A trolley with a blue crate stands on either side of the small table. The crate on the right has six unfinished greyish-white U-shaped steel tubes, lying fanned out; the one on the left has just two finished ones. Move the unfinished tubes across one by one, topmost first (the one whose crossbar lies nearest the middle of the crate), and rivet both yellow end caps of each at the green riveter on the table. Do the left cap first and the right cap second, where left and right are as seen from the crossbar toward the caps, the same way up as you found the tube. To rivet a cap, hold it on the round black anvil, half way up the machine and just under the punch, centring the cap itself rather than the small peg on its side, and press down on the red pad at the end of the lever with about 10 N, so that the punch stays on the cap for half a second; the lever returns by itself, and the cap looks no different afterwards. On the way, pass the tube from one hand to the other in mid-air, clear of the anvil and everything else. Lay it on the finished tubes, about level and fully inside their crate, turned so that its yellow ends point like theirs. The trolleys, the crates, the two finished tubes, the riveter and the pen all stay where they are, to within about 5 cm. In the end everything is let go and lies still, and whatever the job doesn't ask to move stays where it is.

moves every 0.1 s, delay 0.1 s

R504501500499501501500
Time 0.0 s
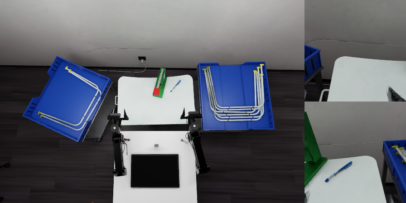C578 R560877310494520598600508504088 L415872309504517598600494497088

R508502500499502502500
R515503500498504503500
R518503500497504504500
R525505499496506506493
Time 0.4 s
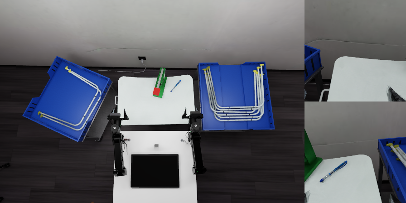C578 R565878311499523597600510499088 L415872309504517598600494497088

R530503499496507508493
R537504500495509510491
R541502501496509510495
R544500502496510510492
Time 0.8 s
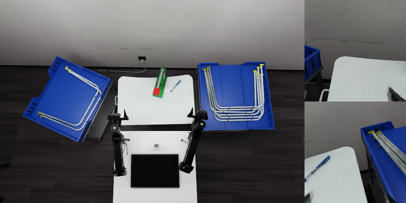C578 R579882310510533594596520483078 L415872309504517598600494497088

R546499503496511509494
R551501503496512509491
R556503502495513509494
R561504502494514510490
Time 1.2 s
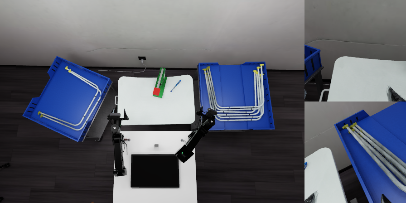C578 R601886311522547586585534460067 L415872309504517598600494497088

R565505502493515511493
R567507501492517512489
R568510499491518513492
R568513497490519515489
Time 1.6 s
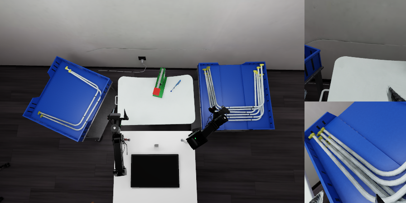C578 R624888312530558576572539442056 L415872309504517598600494497088

R567514497490519515493
R566514497489519515489
R564515496489519516493
R560514495490518516490
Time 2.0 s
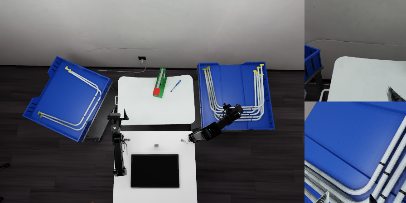C578 R654894314535575556545539420041 L415872309504517598600494497088

R555514495490518515493
R550513496491516514492
R545512496491515513495
R539512495492514512493
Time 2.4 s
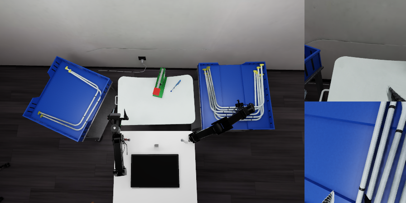C578 R676898314532586540521534408031 L415872309504517598600494497088

R536513496493513511495
R529516498494510509495
R524518499495508508500
R516523502497505506500
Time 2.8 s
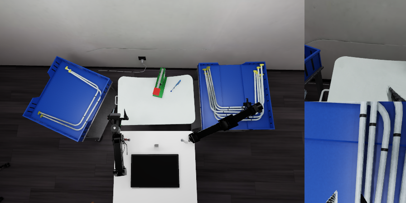C578 R689904315528591530507529405025 L415872309504517598600494497088

R511526503498503504500
R506522504
R504515504
R503504503
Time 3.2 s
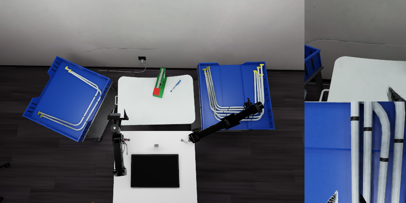C578 R693913316525593527502527404024 L415872309504517598600494497088

R502499502
R501497501
R501497501
R501497501
R501498501
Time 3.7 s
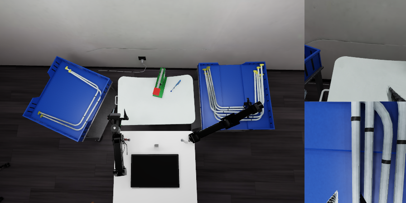C578 R693914317525593527502527404024 L415872309504517598600494497088

hold
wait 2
R503506500499501499500
R506513501
R512525504498502498500
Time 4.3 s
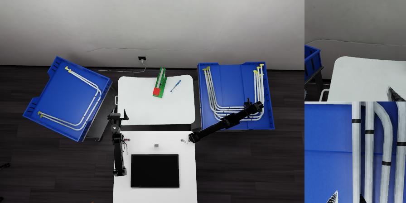C578 R694915317526593526502526404024 L415872309504517598600494497088

R516534506497502497500
R515533506498502498500
R512528505
R509519505
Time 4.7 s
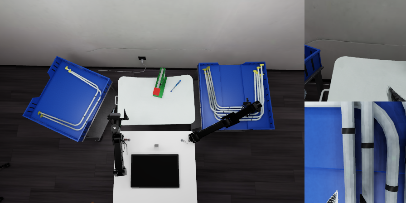C578 R699927319528593523500523403024 L415872309504517598600494497088

R507514503
R504507501499501499495
R501504500499501500495
R500503499
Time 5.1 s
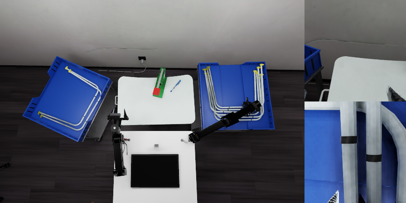C578 R701931320529593522500523403021 L415872309504517598600494497088

R499502500
R499502501
R499502501
R499501500500499500480
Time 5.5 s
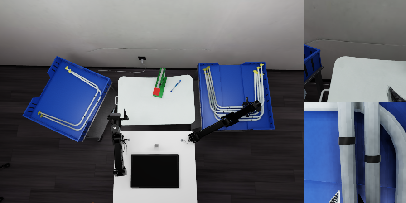C578 R701931320529593522500523403019 L415872309504517598600494497088

R499501500500499500480
R499501501501500500487
R499501501501500500487
R499500501501500500487
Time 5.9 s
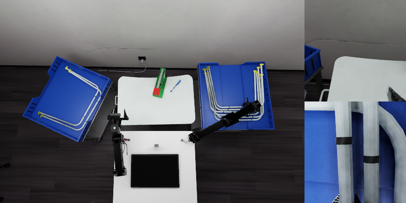C578 R701932320530593521500522403014 L415872309504517598600494497088

R500494500
R500487500
R498472496
R498459492
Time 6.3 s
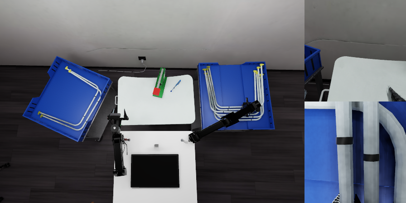C578 R700931320528594521500522402013 L415872309504517598600494497088

R501446488
R503441487502500497490
R502449488
R500457492
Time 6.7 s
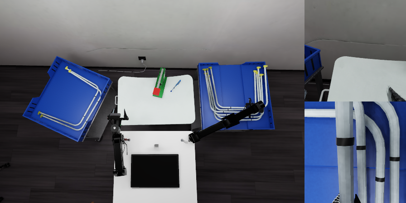C578 R700914314528594520498521402014 L415872309504517598600494497088

R500467496
R501471499502498498490
R502478501502498498490
R503483502503499498490
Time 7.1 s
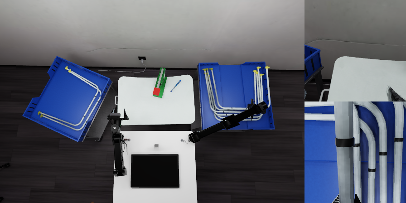C578 R699908312527594519499520402013 L415872309504517598600494497088

R503486503503499498490
R504487503503499497490
R504487503502499497490
R504487503502499497490
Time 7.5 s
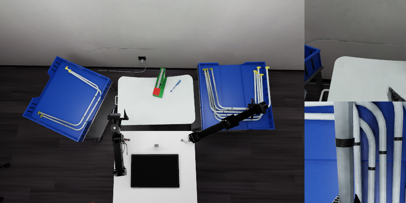C578 R699908312527594520499521402013 L415872309504517598600494497088

R504489503502499497490
R502493502
R502496501
hold
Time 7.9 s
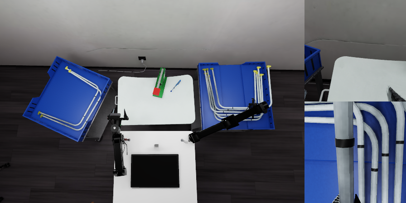C578 R699904313529593522500523403013 L415872309504517598600494497088

hold
hold
R500501499502500500490
R500501500504499500490
R501499501509498499490
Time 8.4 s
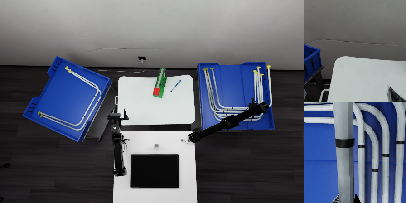C578 R699905313529593523500524403013 L415872309504517598600494497088

R501497503513497498490
R501496505516497498490
R502496506516497498490
R501496507517496498490
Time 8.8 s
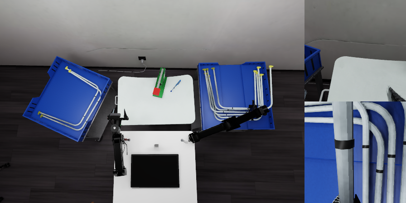C578 R699905312529589536502538407013 L415872309504517598600494497088

R500496506517496498490
R500496506517496498490
R501495506517496498490
R501495506516497498490
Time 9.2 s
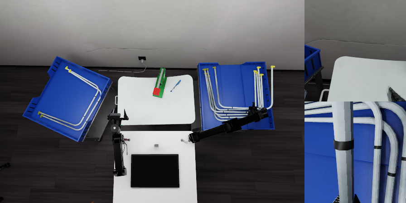C578 R700905312528580553505554416013 L415872309504517598600494497088

R500494507516496498490
R498493508513496499490
R498493508511496499490
R497495508507497500490
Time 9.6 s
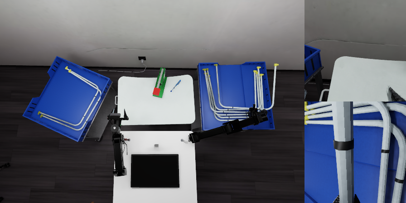C578 R700905313528571564508565424012 L415872309504517598600494497088

R497496506505498500490
R497497505504499501490
R496497505504498501490
R496496505504498501490
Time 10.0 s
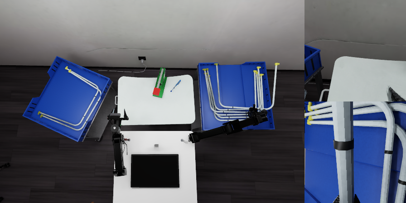C578 R700905313528569566508567426012 L415872309504517598600494497088

R497497504503498501490
R499498503
hold
hold
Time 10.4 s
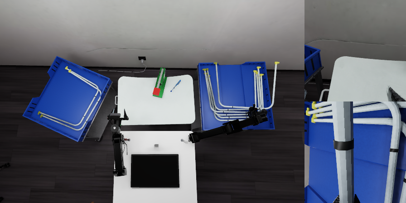C578 R700904314527568569509569428012 L415872309504517598600494497088

hold
hold
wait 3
R492500499500499501490 L502499501499500499500
R485499497499497501490 L504497502498499498500
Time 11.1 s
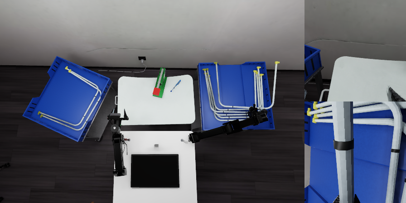C578 R699904314526568569509569428012 L415872309504518598600494497088

R471496495499494502490 L508493504496497495495
R461492494499491502490 L511488506495496493495
R447490492499488504490 L517483510492493489489
R437491490499487505490 L522479514489491486491
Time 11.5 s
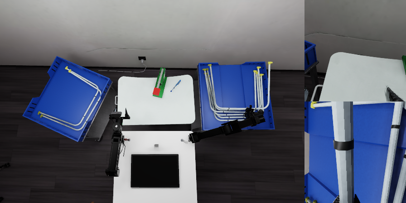C578 R688902312519570569511569428012 L420871311504524597599487499082

R431491488499485506490 L528474517486489481484
R429492488499485506490 L532472519483487478489
R428492488499485506490 L535474519480487477483
R427493489499485507490 L535477518479486477488
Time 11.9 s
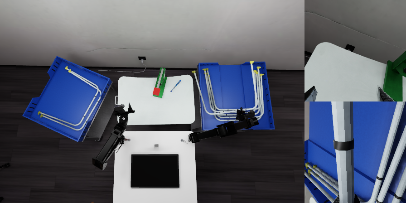C578 R664898306503572569519568429012 L432860318502541591593465513063

R427493489499485507490 L536479516479487478483
R426493489499485508490 L536480515479487478489
R432494490499486508490 L537481514479488479484
R437495491500487508490 L539482513479489479489
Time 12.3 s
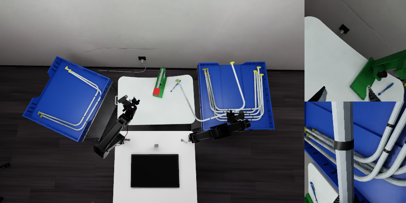C578 R639894301487574566527567431012 L447849327504561579575446537042

R448497498500490507490 L540484512479490479484
R456498505500493506490 L541485512479490479489
R470499510500496505490 L544488510479490480484
R480500510500499504490 L546491509480491481489
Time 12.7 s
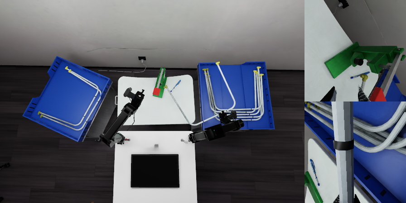C578 R622892301476574563534567434012 L465840336517576563549438561019

R488502506501500504490 L548498507481492483489
R492502501500501504490 L548502506483492485494
R493502499500500504490 L541505503486494488500
R492502499500500505490 L534505501489495490500
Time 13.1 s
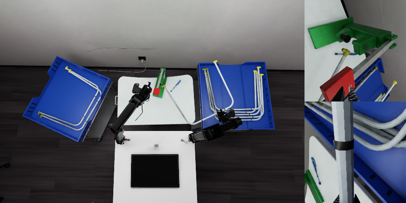C578 R621892302477574564534567434013 L481839340527581551532442575006

R492502499500500504490 L522503500492496494494
R492502499500500504490 L516503499494497496494
R493502500500500504490 L507503498496499498500
R496500500 L503502497
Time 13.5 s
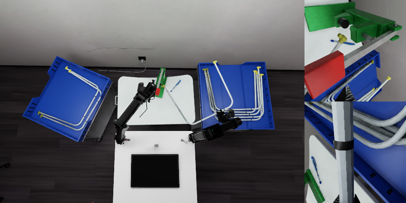C578 R620892302475573563532568434013 L490840342532582547523445581000

R498500500 L500501498
L499502498
L499502498
L500502498
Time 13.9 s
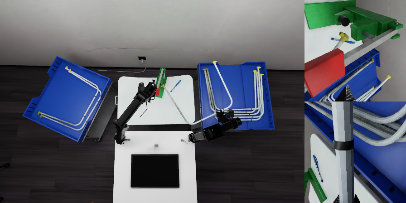C578 R619892302474573564531569434013 L490840341533582546523446581000

L500502498
hold
hold
hold
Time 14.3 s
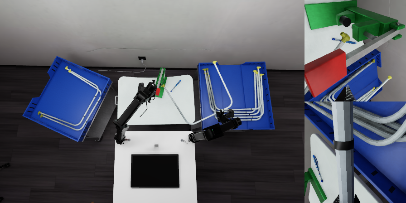C578 R619892302474573563531569434013 L490840341533583545523447581000

R498503503
R496505505
R493507510
R491507513
R490503515 L501504499
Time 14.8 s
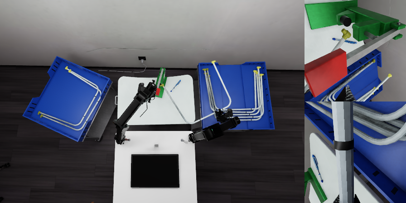C578 R617895304473573563530569434013 L490840341533583545523447581000

R491500515 L502507498
R494499512 L504515495
R496500509 L506518494
R499502505 L506525495
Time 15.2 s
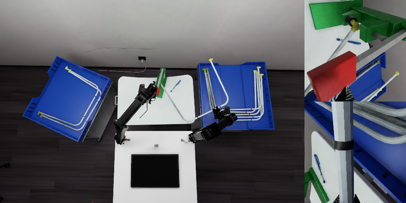C578 R612895309473572563530569434013 L491846339532584543524449582000

R502504502 L505529497503499499500
R503506500 L503531498503499499500
R502507500 L502534499
R502508500 L501532499
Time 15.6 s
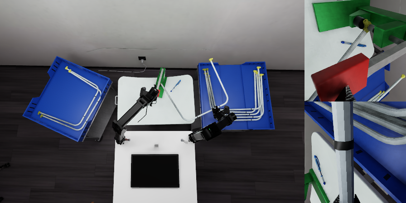C578 R612896310473572564530569434013 L493858337532584545524447582000

R502508500 L500530500
R502505500 L500526499
R502503500 L499526499
R502502500 L498525498
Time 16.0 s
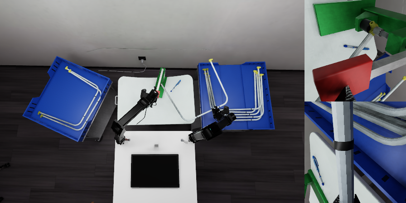C578 R612898310473572564530569434013 L493867337534581547522444580000

R502502500 L496528496497500503500
R502501500 L494528494495500505500
R502501500 L492528493493500506500
R502502500 L491528492493500507500
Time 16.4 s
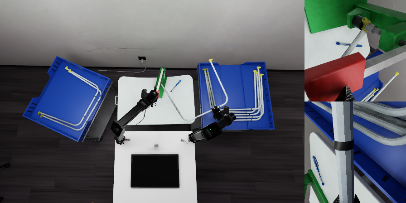C578 R612898310473572564530569434013 L495866339537577551519439577000

R502501500 L491528491493500507500
R502501499 L491528491493500507500
L491529491492500507500
L491529491492501507500
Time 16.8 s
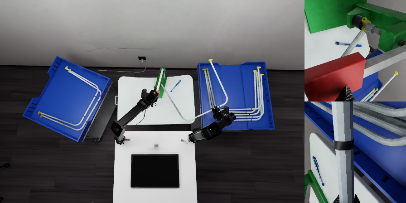C578 R612898310474572564529569434013 L495866339538577552519439577000

L491528491493501507500
L491528491493501507500
L491529491492501508500
L491528491492501508500
L491528491493501508500
L490528491493501507500
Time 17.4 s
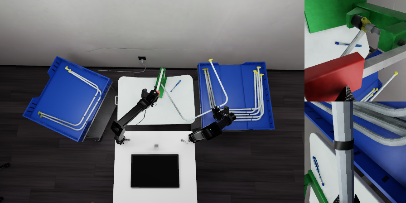C578 R612898310474572564530569434013 L495866339538577552519439577000

L490528491493501507500
L491528490493501508500
L491528490492501508500
L490523491492500508500
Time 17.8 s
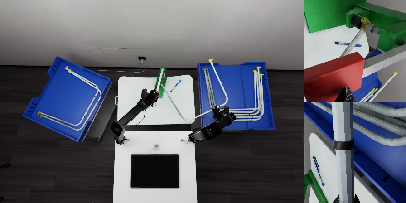C578 R612898310474572564530569434013 L495866339538577552519439577000

L491518491493501507500
L491508492493501507500
L491498492493501507500
R496495498 L491482494494500506500
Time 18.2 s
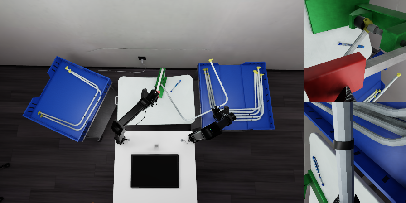C578 R612898310474572564530569434013 L494866338535580548521443579000

R492490496 L495466498497500503500
R475490492 L491460495497499502514
R459495488 L487462489495498503506
R446498489499502503490 L474481473490496504506
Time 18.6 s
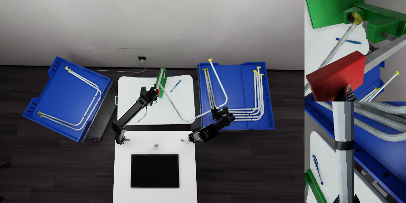C578 R608896308476574563533568434013 L493851338534582547521445581006

R442496493501505504490 L464498461487495504500
R440494499503507506490 L460507456486494503508
R442495501502509507490 L461506458487493501506
R446496502501510507490 L462510458487492501510
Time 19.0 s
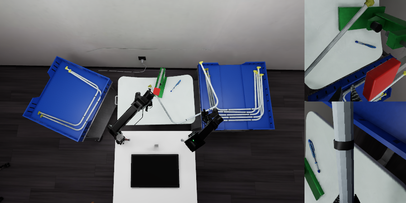C578 R587896303480575563534566433013 L481849323529589535518459589012

R449496502501511507490 L464513458486492501507
R456496502501510506490 L469521459485492501511
R462497502501510506490 L474528460484491501508
R468498502500510506490 L488535469484491501509
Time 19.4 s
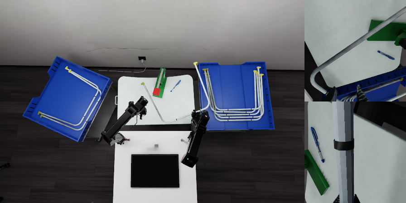C578 R568895302483575564529566431013 L469855307526594522509475596025

R471497503500510505490 L499539477485492500505
R473496504501510504490 L508537486488493500505
R474495505502510503490 L511533491491494500500
R474494505503511503490 L511527494493495500500
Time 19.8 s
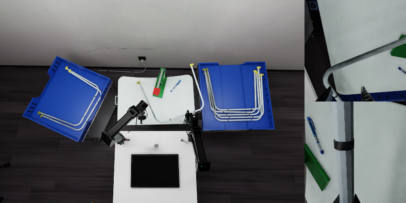C578 R554896301486576563525564428013 L469871298523597506499494600033

R472493506503511503490 L508523495494496500500
R465490508504513504490 L506516496495497499500
R459488510505514504490 L504511497497498499500
R452488510506515504490 L502506498
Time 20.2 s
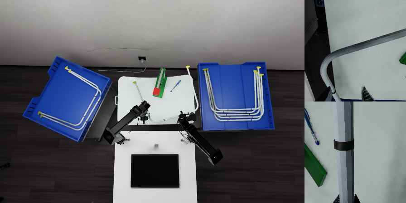C578 R542897299490579561524562425013 L472877297524597502496499600033

R448488510506516504490 L500503498
R448489510506516504490 L500502498
R451489509507516504490 L499502498
R462491508507514502490 L499501498
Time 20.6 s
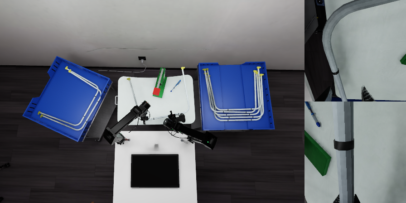C578 R520896299495579561515561422013 L472878297524597502495500600033

R470492508506512501490 L499501498
R482492508506511500490
R489491508507509499490
R499491508507507499490
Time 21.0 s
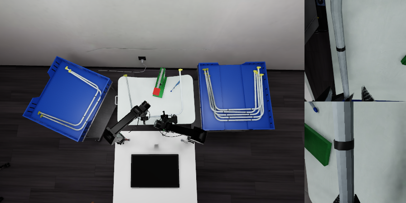C578 R507896298498579561508561421013 L472878297524597501495500600033

R504492508507505499490
R506492508507505499490
R506492509507504499490
R506492509507504498490
